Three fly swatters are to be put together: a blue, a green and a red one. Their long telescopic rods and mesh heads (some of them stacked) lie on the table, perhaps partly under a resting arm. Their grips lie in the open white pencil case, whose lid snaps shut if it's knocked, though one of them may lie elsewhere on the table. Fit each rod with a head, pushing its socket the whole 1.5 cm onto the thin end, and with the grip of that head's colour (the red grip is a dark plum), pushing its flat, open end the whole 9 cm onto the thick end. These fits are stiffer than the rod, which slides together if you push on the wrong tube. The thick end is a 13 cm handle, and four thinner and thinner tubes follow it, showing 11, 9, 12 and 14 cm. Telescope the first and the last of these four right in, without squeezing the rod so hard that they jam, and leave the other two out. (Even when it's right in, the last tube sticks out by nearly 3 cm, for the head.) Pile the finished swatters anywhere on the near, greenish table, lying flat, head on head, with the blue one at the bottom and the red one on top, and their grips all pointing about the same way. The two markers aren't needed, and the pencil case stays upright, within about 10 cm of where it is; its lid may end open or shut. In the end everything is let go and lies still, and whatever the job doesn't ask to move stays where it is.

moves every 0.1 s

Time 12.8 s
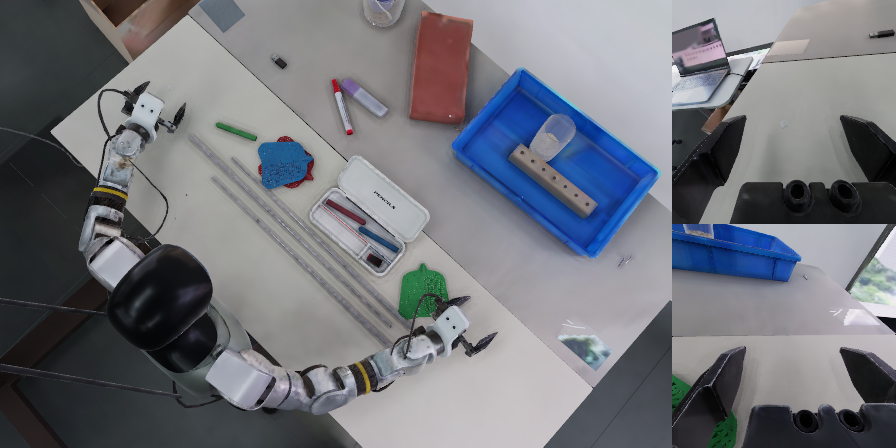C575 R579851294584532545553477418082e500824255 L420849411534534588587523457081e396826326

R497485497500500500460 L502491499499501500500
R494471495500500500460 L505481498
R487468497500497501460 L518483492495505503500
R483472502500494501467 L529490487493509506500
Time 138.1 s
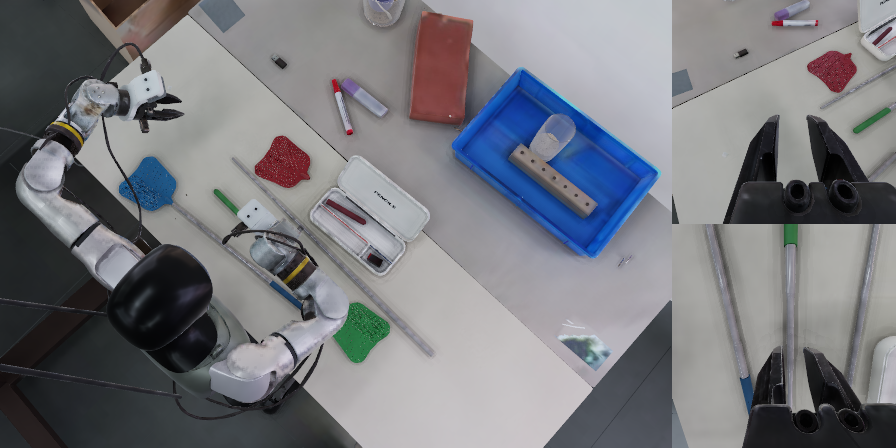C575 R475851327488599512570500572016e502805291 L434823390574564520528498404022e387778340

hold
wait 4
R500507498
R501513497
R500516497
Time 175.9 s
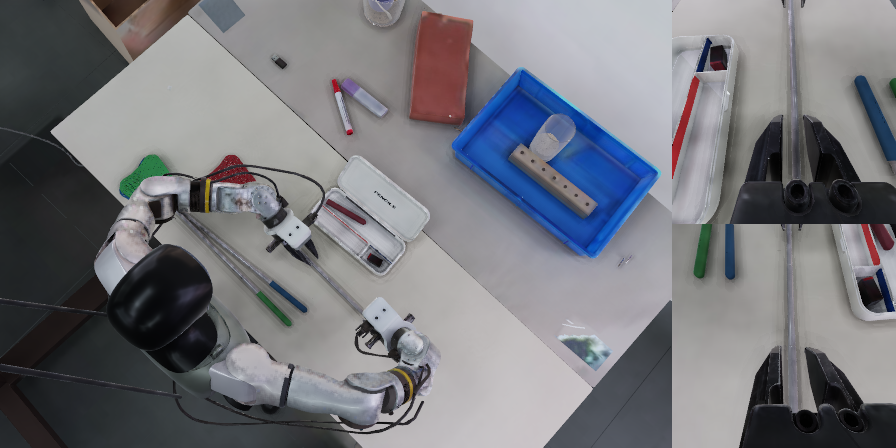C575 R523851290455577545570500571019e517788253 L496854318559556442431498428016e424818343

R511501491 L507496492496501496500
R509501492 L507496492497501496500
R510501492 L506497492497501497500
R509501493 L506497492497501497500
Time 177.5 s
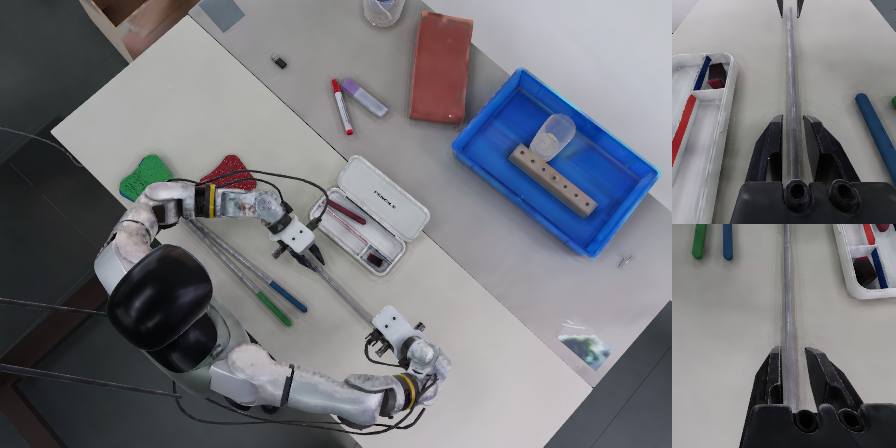C575 R527851287457579544571499571019e516790253 L499853314562550439431498428016e426819341

hold
R496504502 L504504496
R493508505 L507507492
R491511505 L507511493
R493511504 L504513495
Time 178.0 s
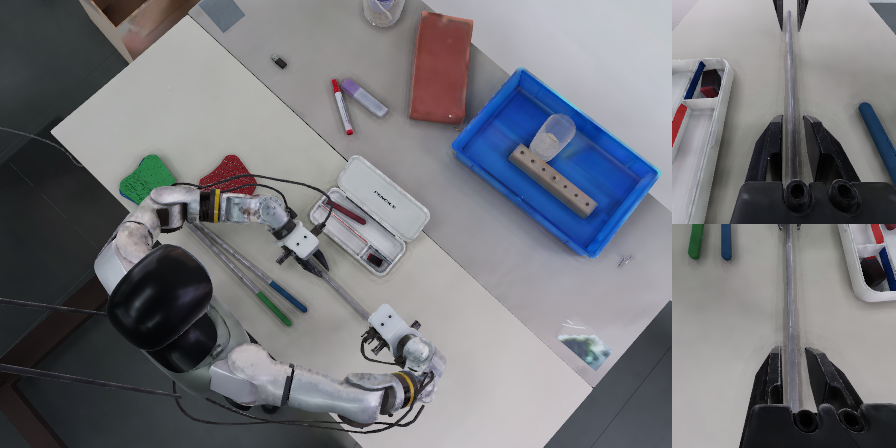C575 R525853288456579544571500571019e517791254 L501854312562549439431497428016e428820340

R496510502 L502514499
R497510500 L500514500
R500508499 L498513500
R501508500 L498513500
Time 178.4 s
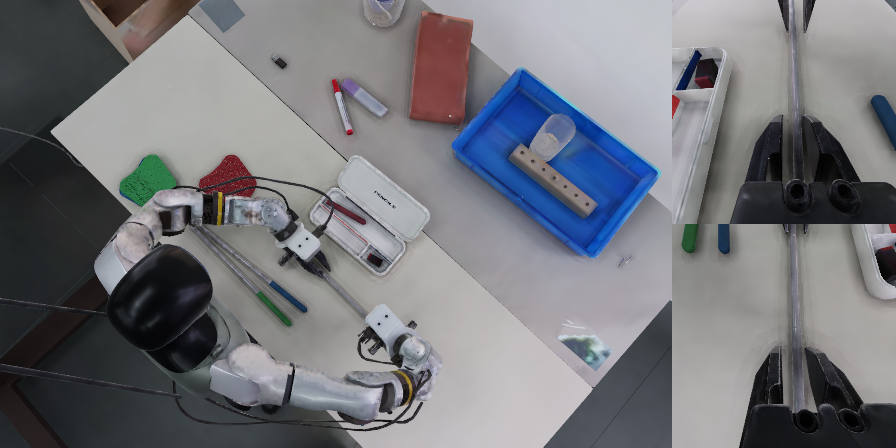C575 R524857288456579543570501571019e516793255 L502858312563550440431498427016e429821338

R502504501 L498509499
R502501502 L498507500
R501499501 L497504499
L497503499
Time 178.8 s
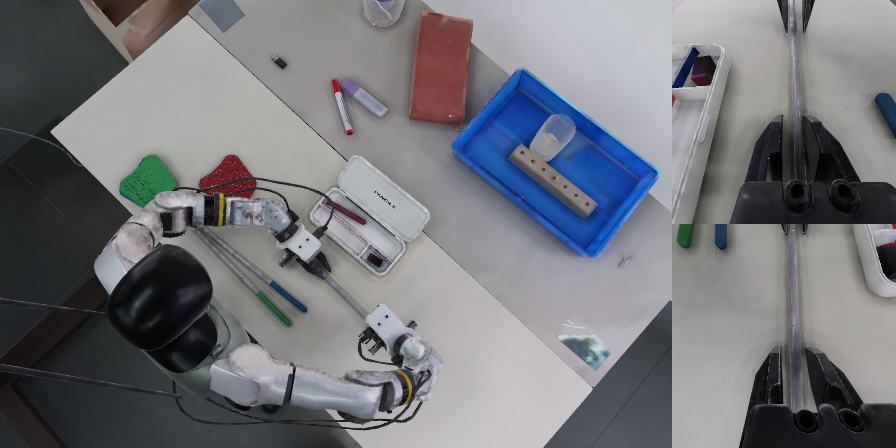C575 R524858288456579543570500571019e516794255 L502858312563549440431498427016e430822338

R500499500500500499488 L498502498500501501489
R500499501500500499488 L498502499500501501489
R500499500500500500495 L498503499
L498503500
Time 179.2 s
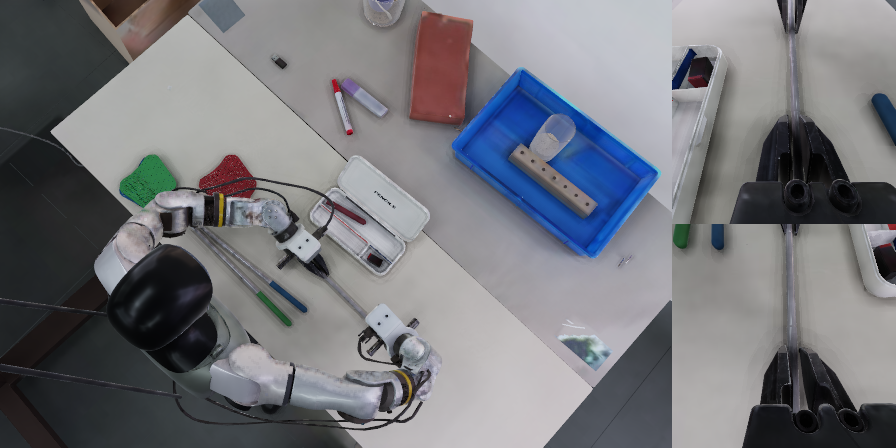C575 R524858288457579544571499571009e516794255 L502858311562549439431498428007e430822338

L499503500
L499503500
R498494502499500499500 L499499501499500499500
R496489504 L499494500498500497500
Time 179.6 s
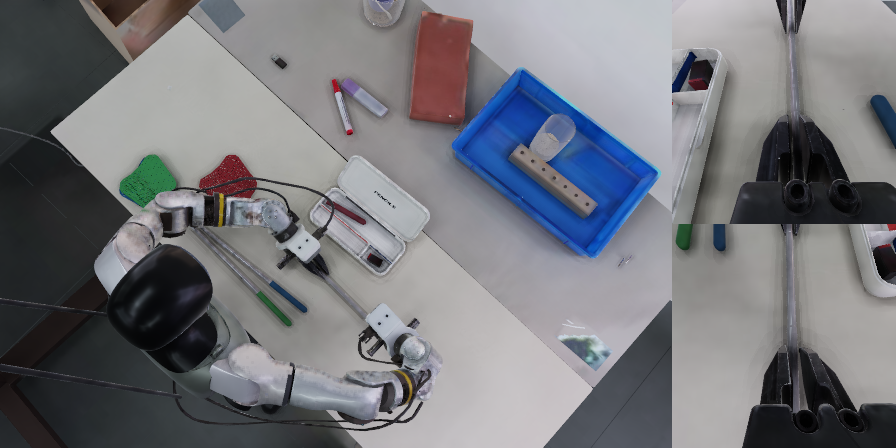C575 R525857288457579543571500571009e516793255 L502858311562548438430498428007e430822338

R487489511499499499500 L498493501497500497500
R479492519499499499500 L498494501497500498500
R471497526 L498496500
R467501528 L498499499
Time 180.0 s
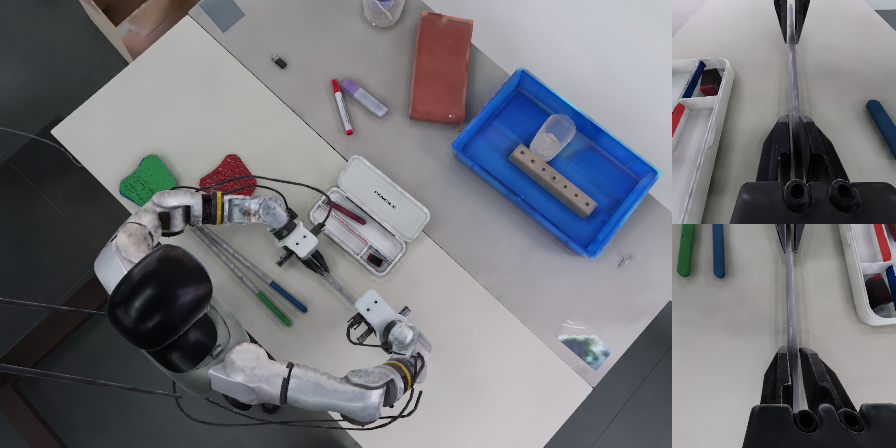C575 R519854294460581542571499570009e517785255 L502855312564545437430499428007e429822338

R469502527 L498500498
R472502524 L499500498
R477501520 L499500498
R481500517e500501504
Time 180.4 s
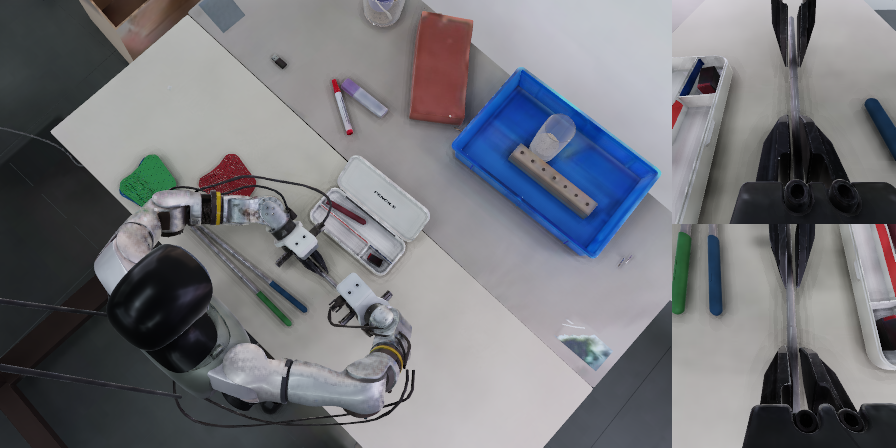C575 R511855302460582541572500570009e517783258 L501856312564545437430498428007e428822338

R483499515e500502503
R485498515
R488498513
R489498512
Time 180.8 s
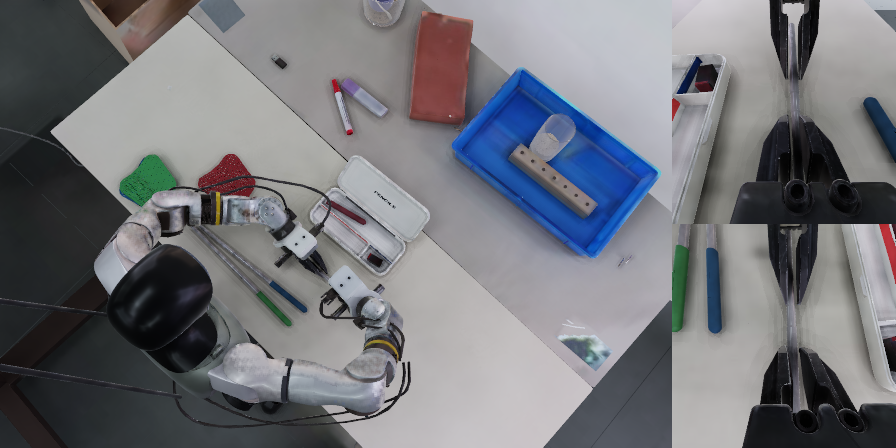C575 R508855305460582541572500570009e517783259 L501856312563545437430498428007e428822338

R490498511
R489497511
R489497512
R490497510
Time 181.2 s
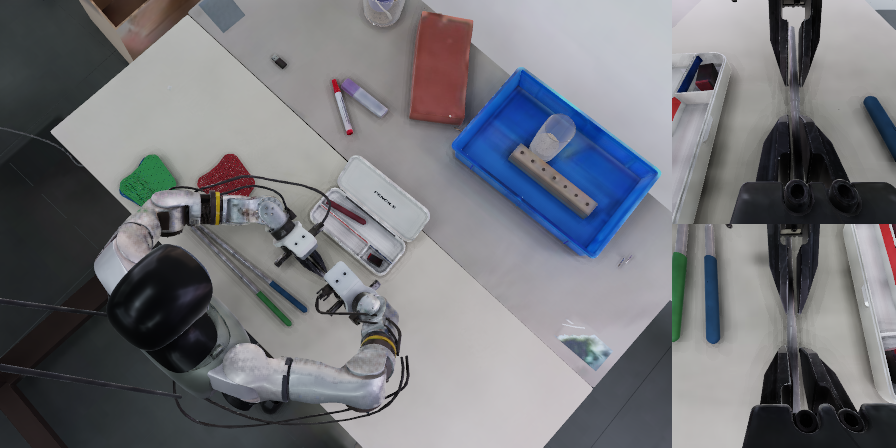C575 R506855306460582541571500570009e517783260 L501856312563545437431498428007e428822338

R493497508
R494497506
R494497506
R495497506
R495497506
